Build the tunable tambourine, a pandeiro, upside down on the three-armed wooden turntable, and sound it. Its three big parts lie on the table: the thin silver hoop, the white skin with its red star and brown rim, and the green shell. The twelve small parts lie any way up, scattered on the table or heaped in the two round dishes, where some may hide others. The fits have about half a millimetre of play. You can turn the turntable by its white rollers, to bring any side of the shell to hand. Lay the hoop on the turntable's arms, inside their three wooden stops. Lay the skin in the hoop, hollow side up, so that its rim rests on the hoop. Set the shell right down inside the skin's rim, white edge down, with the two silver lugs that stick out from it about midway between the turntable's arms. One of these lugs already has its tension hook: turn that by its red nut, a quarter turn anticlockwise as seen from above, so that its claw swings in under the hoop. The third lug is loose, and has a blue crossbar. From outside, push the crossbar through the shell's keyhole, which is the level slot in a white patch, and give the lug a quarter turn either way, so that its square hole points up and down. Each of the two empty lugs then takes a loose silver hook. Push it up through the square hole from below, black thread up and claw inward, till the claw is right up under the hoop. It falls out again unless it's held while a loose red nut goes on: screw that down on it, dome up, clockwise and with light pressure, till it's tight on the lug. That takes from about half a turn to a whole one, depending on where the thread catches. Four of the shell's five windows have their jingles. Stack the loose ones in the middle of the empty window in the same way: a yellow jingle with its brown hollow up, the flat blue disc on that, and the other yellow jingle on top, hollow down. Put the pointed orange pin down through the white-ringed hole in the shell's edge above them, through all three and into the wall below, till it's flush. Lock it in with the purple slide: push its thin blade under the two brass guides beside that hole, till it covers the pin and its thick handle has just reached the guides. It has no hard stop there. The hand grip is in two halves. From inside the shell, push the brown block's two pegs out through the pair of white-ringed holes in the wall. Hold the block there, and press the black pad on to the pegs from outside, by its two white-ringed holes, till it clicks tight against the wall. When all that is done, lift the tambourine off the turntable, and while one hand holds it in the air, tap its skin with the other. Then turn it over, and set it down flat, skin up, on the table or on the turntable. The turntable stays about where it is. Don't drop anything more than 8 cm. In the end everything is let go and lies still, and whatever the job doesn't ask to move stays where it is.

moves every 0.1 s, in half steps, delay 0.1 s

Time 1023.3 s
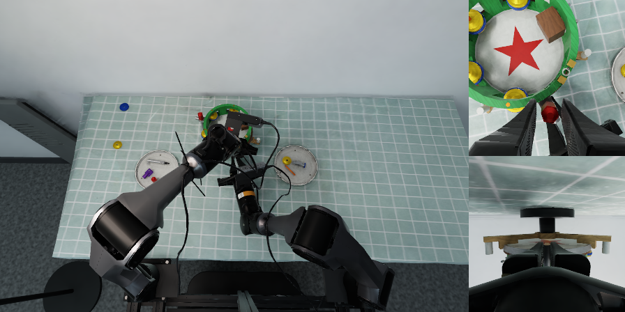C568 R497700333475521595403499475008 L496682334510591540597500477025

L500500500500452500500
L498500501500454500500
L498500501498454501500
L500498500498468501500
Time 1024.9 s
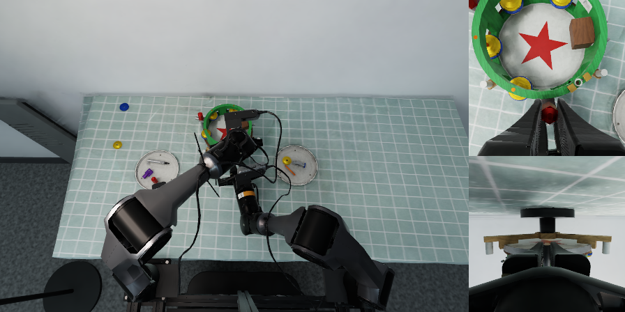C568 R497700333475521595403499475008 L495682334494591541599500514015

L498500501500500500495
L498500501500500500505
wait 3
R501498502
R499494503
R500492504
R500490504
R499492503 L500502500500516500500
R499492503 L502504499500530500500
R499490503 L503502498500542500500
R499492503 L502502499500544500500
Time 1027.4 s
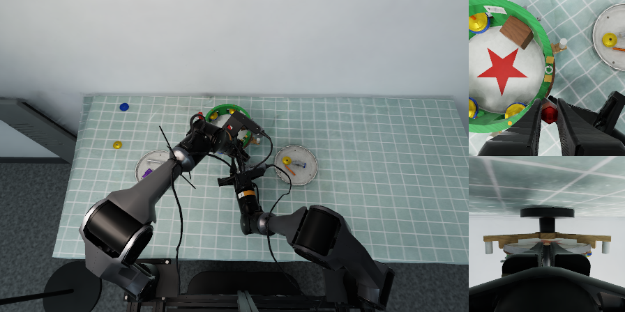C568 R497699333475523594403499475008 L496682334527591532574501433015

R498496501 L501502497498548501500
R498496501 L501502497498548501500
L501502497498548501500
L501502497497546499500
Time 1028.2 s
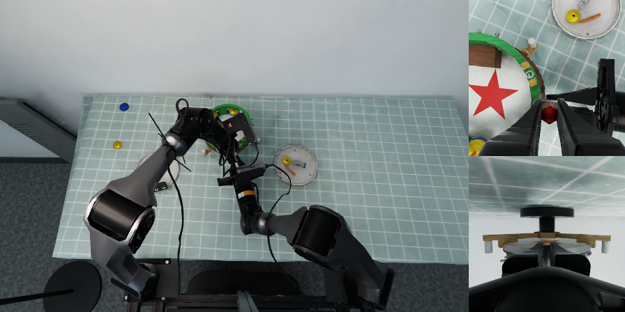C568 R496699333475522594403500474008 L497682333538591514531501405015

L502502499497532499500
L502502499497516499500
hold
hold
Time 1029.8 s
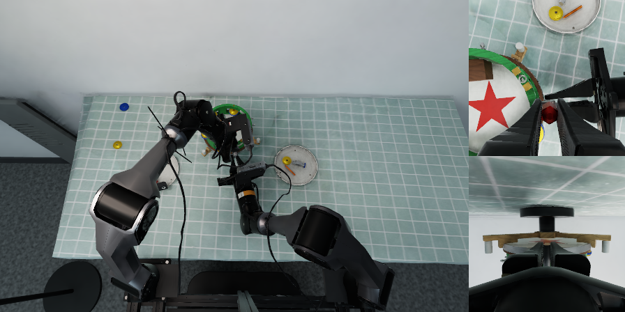C568 R496699333475522594403499475008 L497682333540591506514500401015

R502506499 L500502500500500500511
R502506499 L500500500500500500506
R502506499 L500494500
R501506497 L500494500
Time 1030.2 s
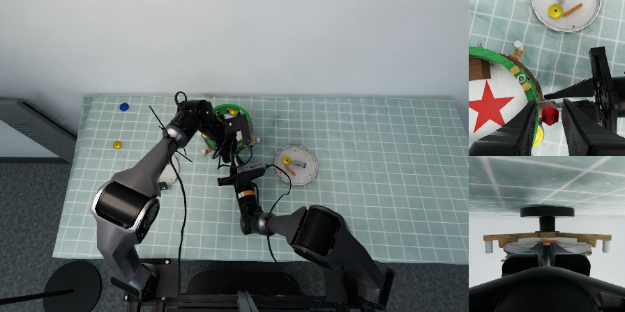C568 R497699333475522594403499475008 L497683333540592505514499401026

R499506498 L500494500
R499506498 L500494500502486499500
R499504498 L502492499502472499500
R499504498 L500494500502458499500
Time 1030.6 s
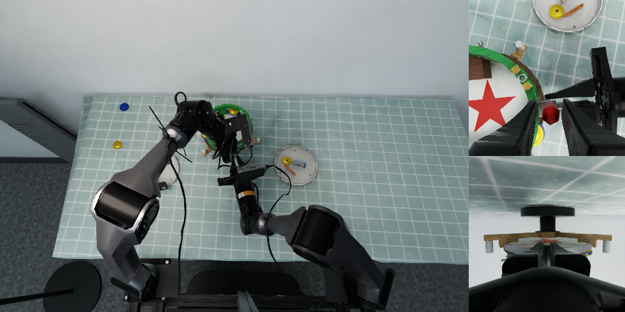C568 R497699334476521595403499475008 L497683333540591507517500402026

R499504498 L500494500500454500500
R499504498 L500496500500454500500
R499504498 L500496500500454500500
R499504498 L500496500502454499500
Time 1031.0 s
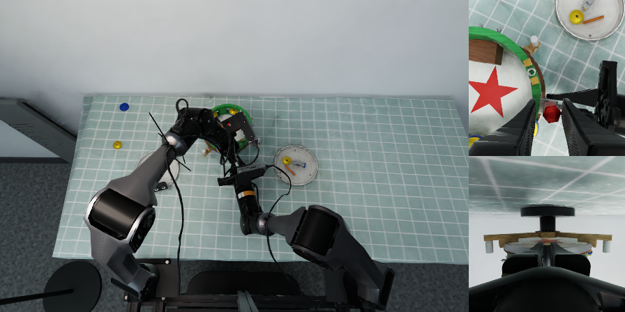C568 R497699334476521595403499475008 L496683333537591516541499409026

L500496500502452499500
L500496500502452499500
L501496502502452499500
L499496503502454499500
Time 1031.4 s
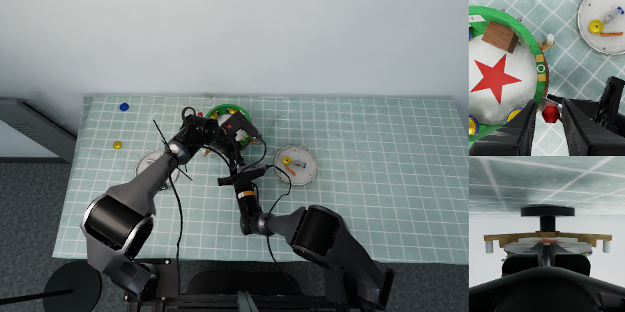C568 R497699333476521595403499475008 L496683334532591525564499423026

L498494501502454499500
L498494501502454499500
L500494500503454501500
L500494500503454501500
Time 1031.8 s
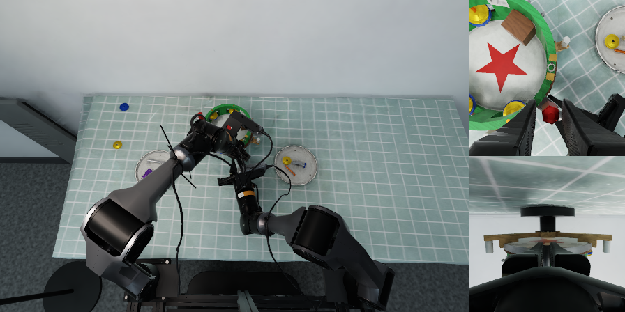C568 R497699333476521595403499475008 L496683334524592532581499442026

L498494501503454501500
L498492501502452499500
L498494501502452499500
L498494501500452500500
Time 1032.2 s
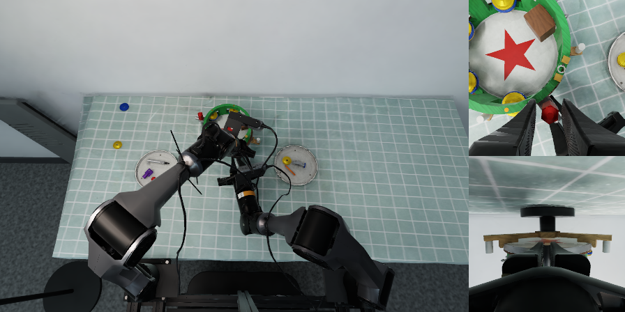C568 R497699333476521595403499475008 L496683334515591538594499465026

L499496503501454502500
L497498504501454502500
L497500502501454502500
L497500502501452502500
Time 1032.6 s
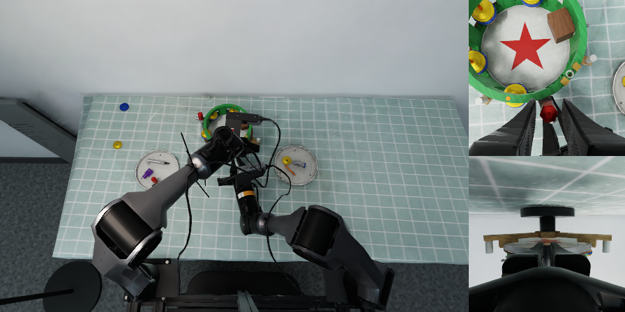C568 R497699333476521595403499475008 L496682334505591540600499490026

L497498502499452503500
L498498501499468503500
L497498499501484502500
L498498501502494503500
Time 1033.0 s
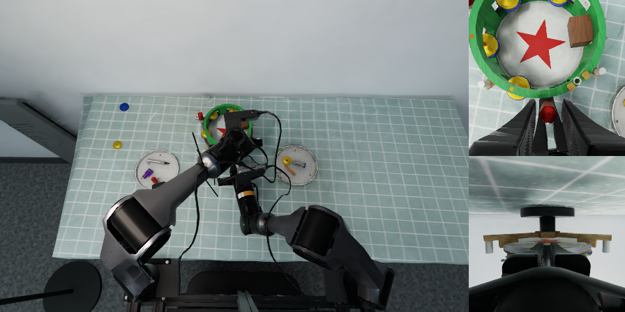C568 R497699333476521595403499475008 L495682334496592540599499513026

L498500501
hold
hold
hold
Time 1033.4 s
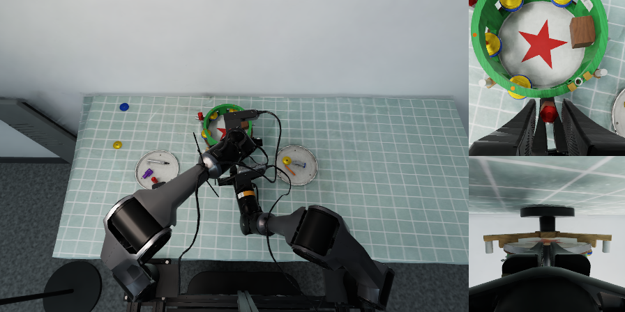C568 R497699333476521595403499475008 L495682334495591540599500514026

hold
hold
hold
hold
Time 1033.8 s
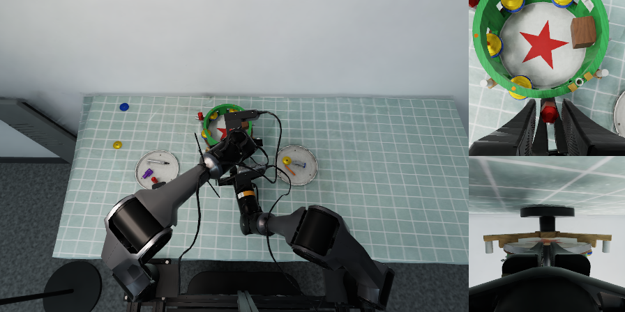C568 R497699333476521595403499475008 L495682334494591541599501514026

L500498500500500500494
L498500501500500500494
L498500501500500500486
L500500500500500500489
L500500500500500500493
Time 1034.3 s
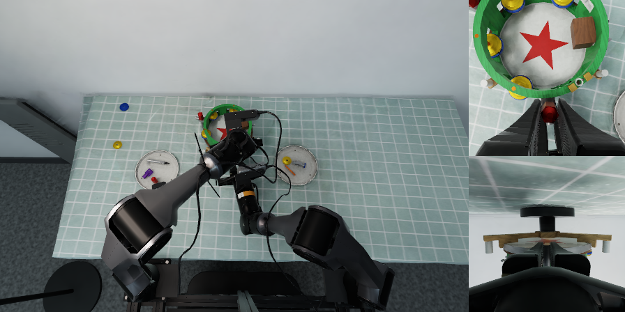C568 R497699333476521595403499475008 L495682334494591541599501514017

L498500501500500500493
L498500501500500500493
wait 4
R502496503
R503492505
R502494503 L500502500500516500490
R502494503 L500502500501530502490
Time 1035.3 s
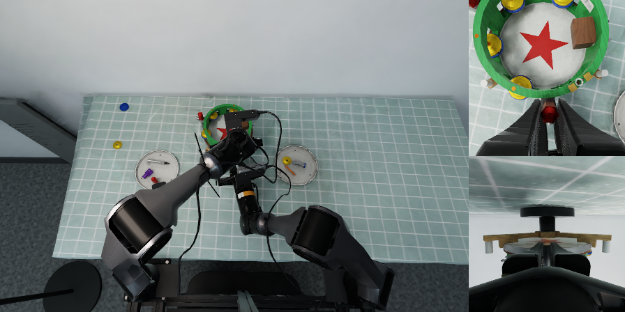C568 R497699333476521595403499475008 L495682334494591541599501514017

R502494503 L502502499501544502490
R502494503 L502502499500546500490
R502494503 L502502499499548498490
R502494503 L503502498499548498490
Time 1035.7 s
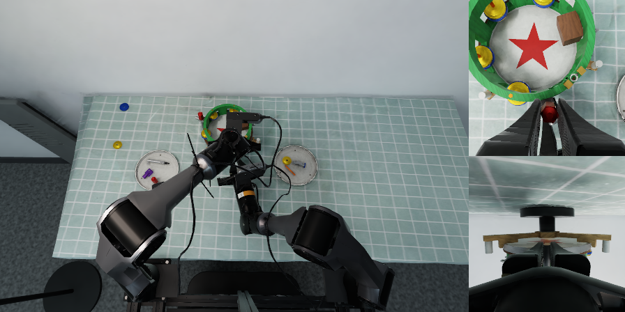C568 R496699333475522594403499475008 L495682334501591541600502493017

R502494503 L503502498500548500490
R502496503 L503502498500548500490
R501496502 L503502498500550500490
R501496502 L503502498502550499490
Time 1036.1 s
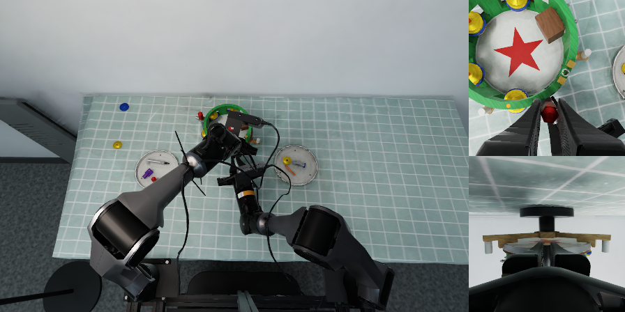C568 R496699333475522594403499475008 L495682334512592538595501468017

R500496500 L503502498503550501490
L503502498502548499490
L503502498502550499490
L503502498502550499490
